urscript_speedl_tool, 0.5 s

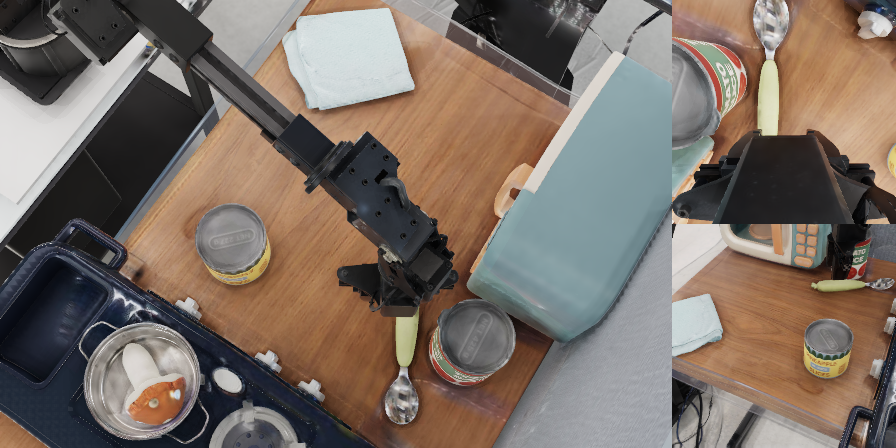R 53 734 169, 1 100 -1, -100 1 4, 38. Camera 796, 0 95 30, 100 0 0

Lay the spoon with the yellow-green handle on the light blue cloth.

speedl(in_tool([-0.004, -0.021, 0.024, 0.01, 0.01, 0.04]), a=5)
rq_move(80)
